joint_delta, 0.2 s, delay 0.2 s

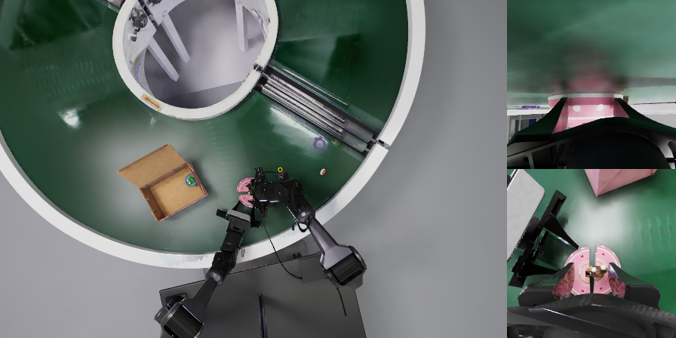R joints 22 108 -75 35 54 99, 343 -72 87, 7 51 -86, 99 -14 0, 45. L joints -56 111 -46 -38 -27 20, 297 -40 20, 74 -45 -51, 53 85 3, 48. Camera 380 -85 1189, 4 -2 -100, -26 -97 1

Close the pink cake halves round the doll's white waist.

R500500500500500503501 L507505491508504500500
